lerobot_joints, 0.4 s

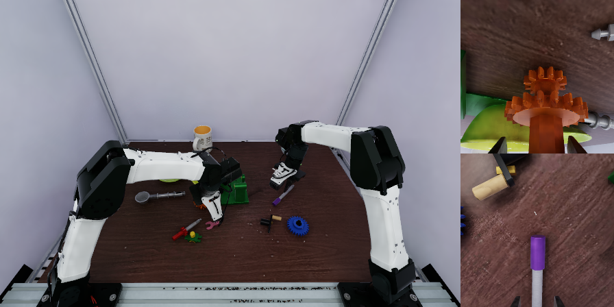R joints 24 124 102 -73 -15 -113, 344 -203 73, -20 20 -96, 70 71 0, 25. L joints -56 123 94 -57 -30 96, 311 99 71, 45 23 -86, -49 87 -3, 46. Camera -171 6 665, 77 -1 -63, 0 -100 1
{"right_j1.pos": 24.4, "right_j2.pos": 124.2, "right_j3.pos": 101.9, "right_j4.pos": -73.4, "right_j5.pos": -15.1, "right_j6.pos": -112.6, "right_grip.pos": 26, "left_j1.pos": -55.8, "left_j2.pos": 122.5, "left_j3.pos": 94.3, "left_j4.pos": -56.9, "left_j5.pos": -30.0, "left_j6.pos": 95.9, "left_grip.pos": 48}

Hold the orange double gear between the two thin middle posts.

{"right_j1.pos": 24.4, "right_j2.pos": 124.2, "right_j3.pos": 101.9, "right_j4.pos": -73.4, "right_j5.pos": -15.1, "right_j6.pos": -112.6, "right_grip.pos": 25, "left_j1.pos": -55.5, "left_j2.pos": 122.9, "left_j3.pos": 92.5, "left_j4.pos": -55.7, "left_j5.pos": -29.8, "left_j6.pos": 96.3, "left_grip.pos": 47}
